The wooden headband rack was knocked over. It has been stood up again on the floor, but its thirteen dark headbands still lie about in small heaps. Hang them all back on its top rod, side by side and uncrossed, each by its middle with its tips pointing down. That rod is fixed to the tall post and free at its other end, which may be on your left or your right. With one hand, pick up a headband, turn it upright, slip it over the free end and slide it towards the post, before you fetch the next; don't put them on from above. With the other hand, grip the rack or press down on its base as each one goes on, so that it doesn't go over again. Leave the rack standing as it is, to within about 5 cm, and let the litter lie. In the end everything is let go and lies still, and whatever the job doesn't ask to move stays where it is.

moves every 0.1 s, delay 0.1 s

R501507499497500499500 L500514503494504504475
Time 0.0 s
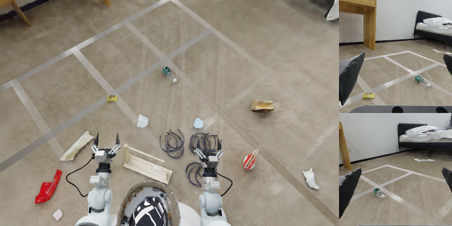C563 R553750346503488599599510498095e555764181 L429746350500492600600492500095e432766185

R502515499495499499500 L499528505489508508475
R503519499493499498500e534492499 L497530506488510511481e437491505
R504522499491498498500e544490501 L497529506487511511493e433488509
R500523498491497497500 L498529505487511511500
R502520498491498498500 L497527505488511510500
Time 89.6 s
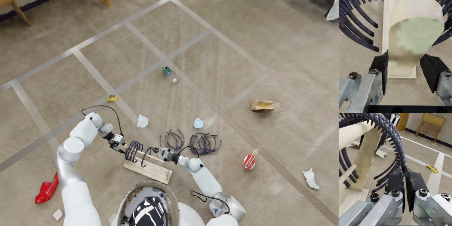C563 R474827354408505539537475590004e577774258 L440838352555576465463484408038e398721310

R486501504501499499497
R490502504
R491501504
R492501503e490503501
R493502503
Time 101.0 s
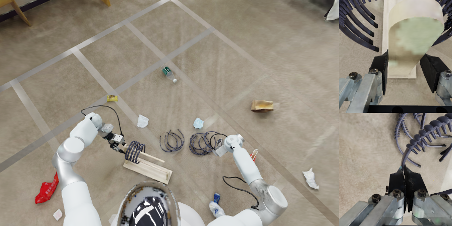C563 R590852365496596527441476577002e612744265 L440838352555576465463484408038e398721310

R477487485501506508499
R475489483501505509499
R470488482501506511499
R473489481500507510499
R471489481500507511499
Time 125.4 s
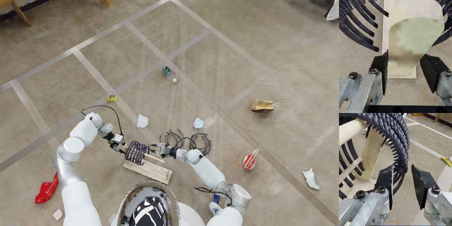C563 R472829356406521528522476594023e585766270 L440838352555576465463484408038e398721310

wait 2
R510498497500500499500
R520497496500500498500
R531501501499500491500
R535503505498501485500
R534502508498500483500
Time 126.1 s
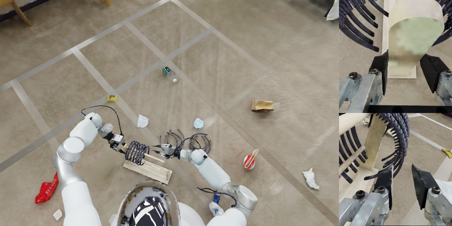C563 R481830355409531528521476595023e591763268 L440838352555576465463484408038e398721310

R532504507498500483500
R518502504500500490500e510492499
R519504503499500490500e508493500
R527511504497500486500
R521504506499500490500
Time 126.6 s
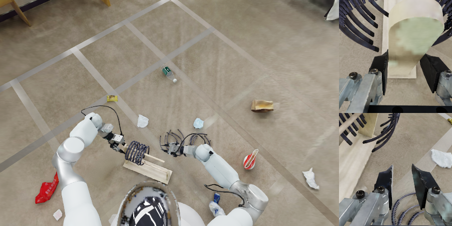C563 R495834357420554526515476596023e599756269 L440838352555576465463484408038e398721310

R520504507500500490500
R526511504498500485500
R521506505499500490500
R520504506499500490500
R529511504497500485500
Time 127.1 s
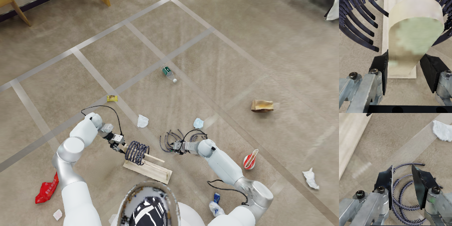C563 R507838359434571525511477597023e603751272 L440838352555576465463484408038e398721310

R521504506499500490500
R522504506499500490500
R530510503497500485500
R523504505498500489500
R522503505499500490500
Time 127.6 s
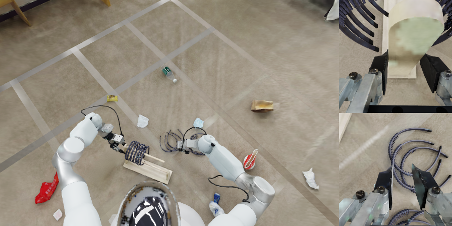C563 R520843361451585521506479598023e604747276 L440838352555576465463484408038e398721310

R532508504497500486500
R524505504498500489500
R524504507499500489500e496497508
R530507504497499486500e494497510
R523504505498500490500
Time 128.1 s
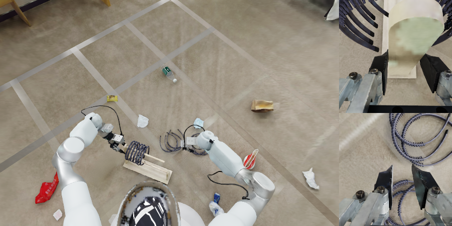C563 R533846362471594517501483599023e603744280 L440838352555576465463484408038e398721310

R524503506498501489500
R532506503496500486500
R524503505498500490500
R522504505498500490500
R522505502497500489500
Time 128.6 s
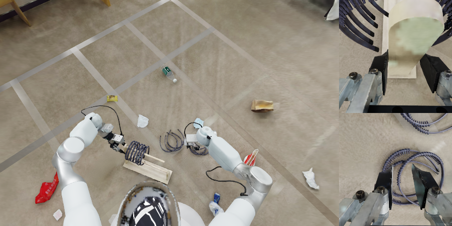C563 R547848363491599512499488599023e601741286 L440838352555576465463484408038e398721310

R520503504498500490500
R516502504499500493500
R513504502498500494500
R510505502498500494500
R508505502499500494500e491505504
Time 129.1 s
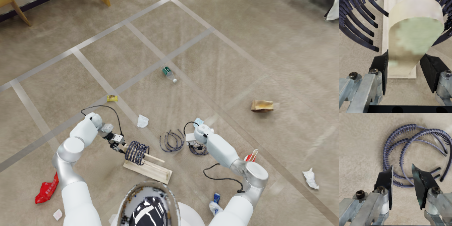C563 R555850364505600508497492600023e597740290 L440838352555576465463484408038e398721310

R507504502499500495500e492506502
R505505500499501496500
R507505501499501496500
R507505500498500496500
R505502501
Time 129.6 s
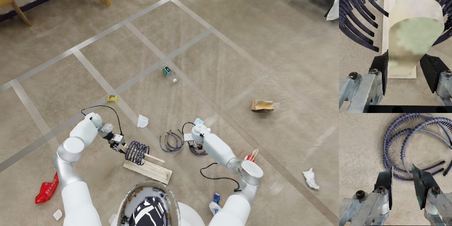C563 R558853364514599506496495600023e593741292 L440838352555576465463484408038e398721310

R502500502
hold
hold
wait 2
R503512503
R507525505499500501500
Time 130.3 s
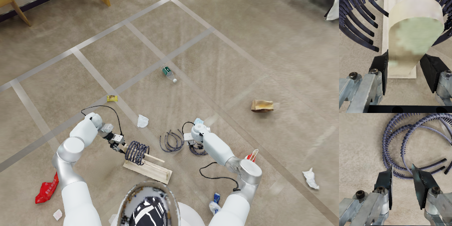C563 R559854365515599505496495600023e592742293 L440838352555576465463484408038e398721310

R506520501
R507518500
R503519502
R503521499
R503513498
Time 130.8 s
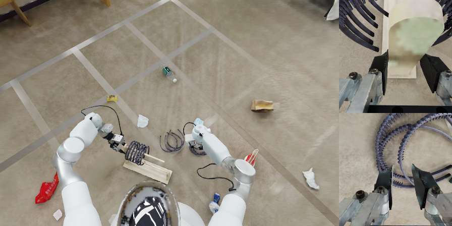C563 R561864367514599505495496600023e587745294 L440838352555576465463484408038e398721310

R503510499
R501510500
R501511499
R501510499
R501509499
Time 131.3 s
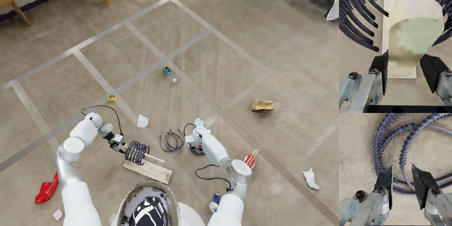C563 R562869367514599505496496600023e584748294 L440838352555576465463484408038e398721310

R501508499
R501508500
R500507500
R500504499
R500502499
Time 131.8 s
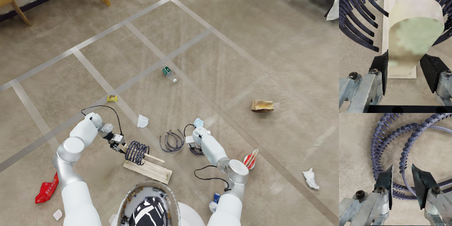C563 R563872367515599504496496600023e581749295 L440838352555576465463484408038e398721310

hold
hold
hold
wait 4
R500500500499500500477
R500500500499500500477
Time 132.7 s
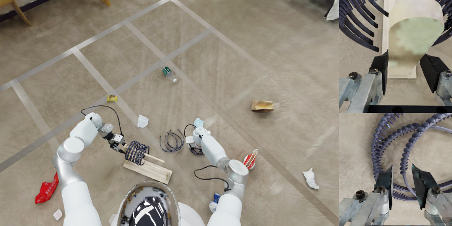C563 R563873366514599504496496600019e581749295 L440838352555576465463484408038e398721310

R500499500500500500485
hold
hold
hold
R502487500
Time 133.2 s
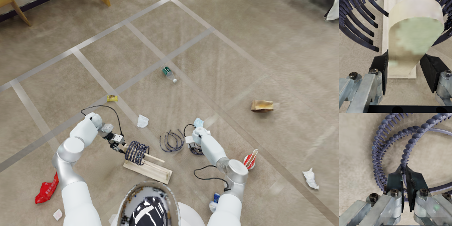C563 R562873366514599504496497600006e582749294 L440838352555576465463484408038e398721310

R501474500
R495464499504504507496
R489460496507508513496
R487459488507510515496
R480459484506510516496
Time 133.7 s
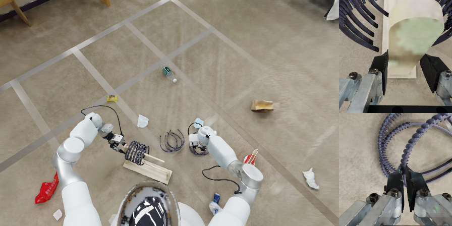C563 R562858365504600509506491599006e595745288 L440838352555576465463484408038e398721310

R484475490503505510496
R494491497501500503496
R497499499e500504497
Re500504497
R498500499
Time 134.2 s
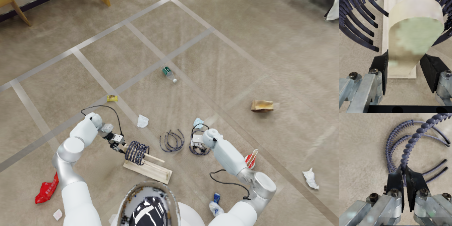C563 R558850362494599513514488598005e604743280 L440838352555576465463484408038e398721310

R497499500
R497500500
R498500500
hold
hold
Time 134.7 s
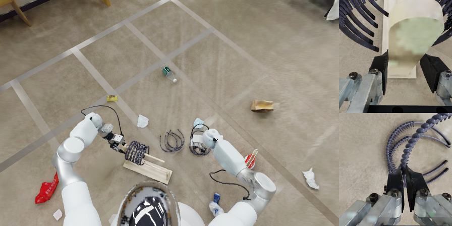C563 R557850361493599513514488598005e605744278 L440838352555576465463484408038e398721310

hold
R489489491502504507496
R478479482503508513496
R477478477503509515496
R475480477503508515496
R483488482502506510496
R484488482501506510496
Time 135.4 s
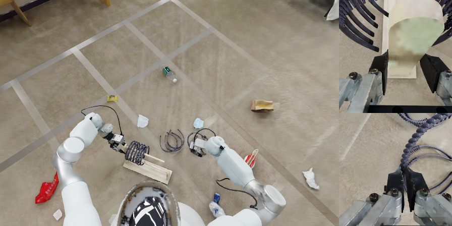C563 R547842353475595520530488595005e611745265 L440838352555576465463484408038e398721310

R479484480501507514496
R486488483501505510496
R486487483500505510496
R480482480500507514496
R486487483500506510496
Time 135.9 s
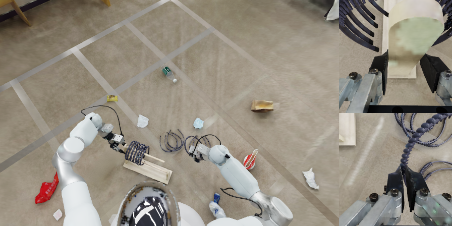C563 R537835345458587526542494590005e615745253 L440838352555576465463484408038e398721310

R485486480500505511496
R478479477499507516496
R478478472498508517496
R477477472498507517496
R478477472498506518496
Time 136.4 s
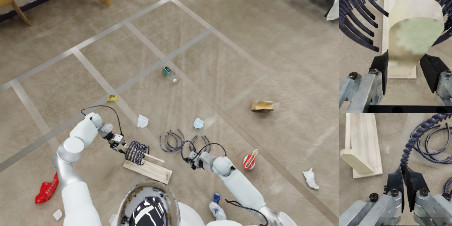C563 R527825334440573532553508584005e619744239 L440838352555576465463484408038e398721310

R479478473498506518496
R481480473497506518496
R480480473496505518496
R481483475495504518496
R481483476496504518496
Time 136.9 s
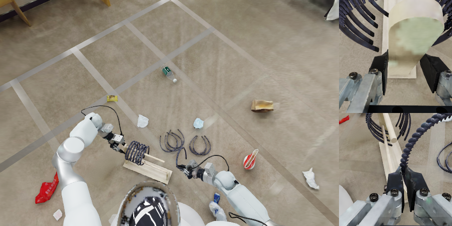C563 R515813322422551536555530578005e620741225 L440838352555576465463484408038e398721310

R481487478496504518496
R481490478495503519496
R481494485497501519496
R481498491499500518496
R480506499499501510496
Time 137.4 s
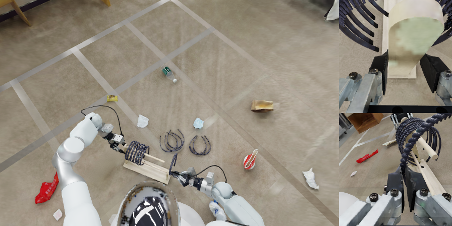C563 R504805312410523537544550574005e616745218 L440838352555576465463484408038e398721310

R479511505
R482515504
R486521502499500501496
R491527502
R492527503500500499496
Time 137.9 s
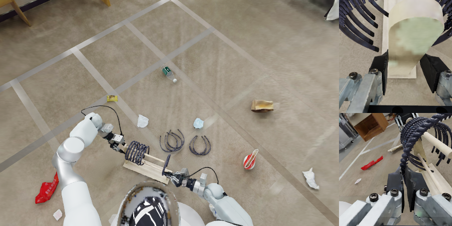C563 R495812313409518538541554573005e607756219 L440838352555576465463484408038e398721310

R490527506505500497496
R487525508508500496496
R480522511510500494496
R475520513512500493496
R469510514508500496496
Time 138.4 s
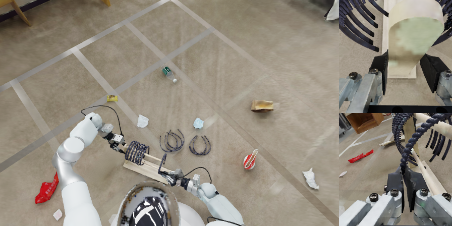C563 R488825317411520540545540580005e599764223 L440838352555576465463484408038e398721310

R467505513503500498496
R469501512
R481501507
R486502506e487508503
R485504506
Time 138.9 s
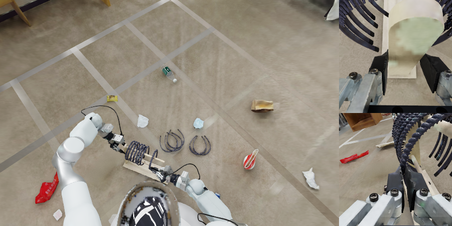C563 R475826323411520541546535582005e590771228 L440838352555576465463484408038e398721310

R483501507
R487502506
R490502504
R492502503
R493502503
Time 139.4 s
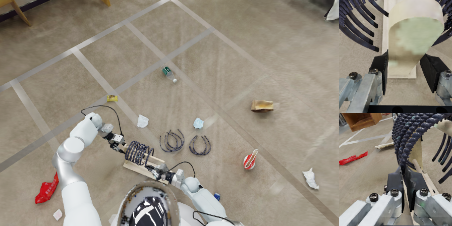C563 R468827325411520541546535582005e585774230 L440838352555576465463484408038e398721310

R493502503
R492501502
R492501502
R495502502
R499502501
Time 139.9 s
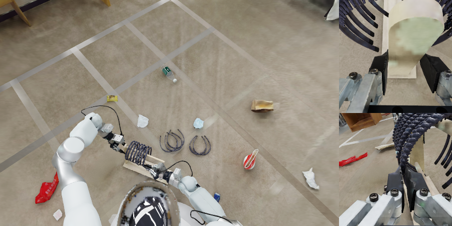C563 R465827327411520541546535582005e583775231 L440838352555576465463484408038e398721310

hold
hold
hold
R500501500501500499519
R500501500501500499519
R500500500500500500516
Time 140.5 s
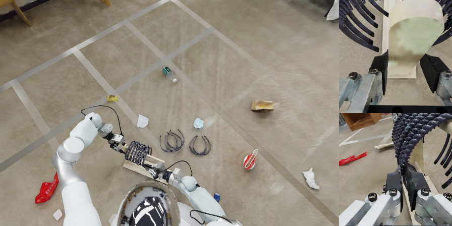C563 R465827327411521541546534582012e582775232 L440838352555576465463484408038e398721310

R500499500500500500506
hold
hold
hold
hold
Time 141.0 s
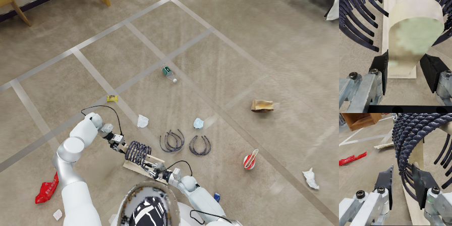C563 R465827327411521541546534582023e583775231 L440838352555576465463484408038e398721310

R510499495
R520497490501499498500
R528498486506498492500
R530498486510497486500
R531498488511497485500
R531498491511496485500
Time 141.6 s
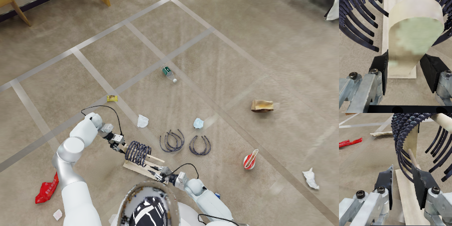C563 R477828321414530541548519586023e593768227 L440838352555576465463484408038e398721310

R532501495510495485500
R533501499510494485500
R533502503509494484500
R533502507509494484500
R531502510510493485500
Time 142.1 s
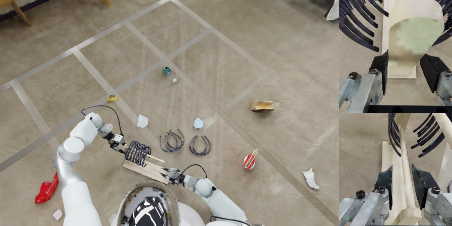C563 R494830319422548540541491591023e607758228 L440838352555576465463484408038e398721310

R532504512509492485500
R532505514508491485500
R532505516508492485500e510489511
R519503510505495491500e504495504
R518502511504495492500
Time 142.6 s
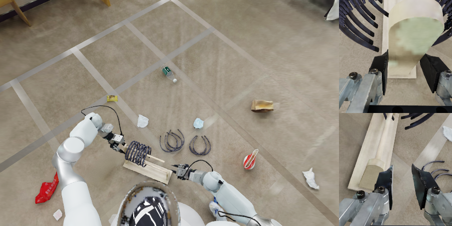C563 R510833325432563537522469593023e614750233 L440838352555576465463484408038e398721310

R526505515506492488500
R522504514505495491500
R521505514504494491500
R525507515504491487500
R522504516504494490500
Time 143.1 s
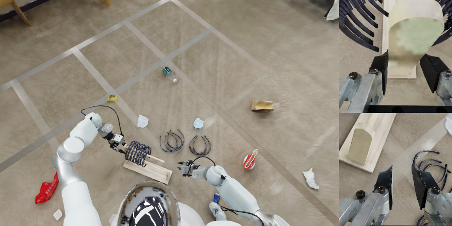C563 R521835330439572534504460592023e616748238 L440838352555576465463484408038e398721310

R520505516504494491500
R525509516504491488500
R522505517503494491500
R522505516503493491500
R527509517503490488500
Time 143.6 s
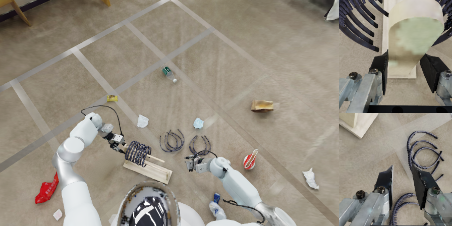C563 R532838338449580532485455588023e617746245 L440838352555576465463484408038e398721310

R522506517502494491500
R521505517502493492500
R523509517502489489500
R521506517502493491500
R520506517502493492500
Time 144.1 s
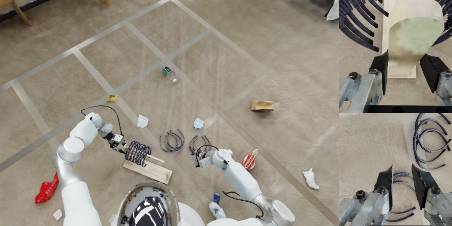C563 R544841346459587528463457582023e616744252 L440838352555576465463484408038e398721310

R525510517502489489500
R520507515501493492500
R520507515500492492500
R526511516500488489500
R520507515501493492500
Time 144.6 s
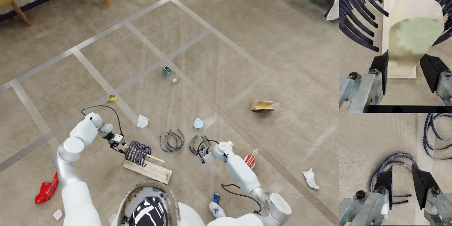C563 R555845353470592523442463573023e614744259 L440838352555576465463484408038e398721310

R520508513500492491500
R523511513500488489500
R517507513500493493500
R516507509499494494500
R515509507499492493500
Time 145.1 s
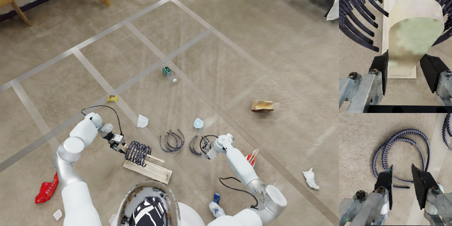C563 R566849359481596519427473563023e611744267 L440838352555576465463484408038e398721310

R515508508499492493500
R511507506499494495500
R508506505500495495500
R506507503499495496500
R503507502499495497500
